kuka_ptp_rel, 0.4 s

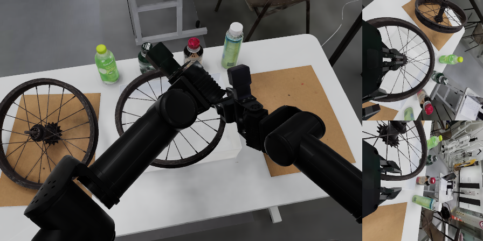R joints -34 -27 47 -79 -53 27 -22, 617 -127 120, 79 20 -57, 25 -97 0, 44. L joints -54 0 -59 -58 106 3 87, 574 21 168, 35 26 -90, 63 -77 2, 10. Camera 142 49 892, 46 -6 -88, -12 -99 0

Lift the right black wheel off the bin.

R: PTP_REL {A1 0.03, A2 -0.23, A3 -0.11, A4 -0.26, A5 -0.08, A6 0.05, A7 0.03}
R: GRIP(44.9)
L: GRIP(0.0)
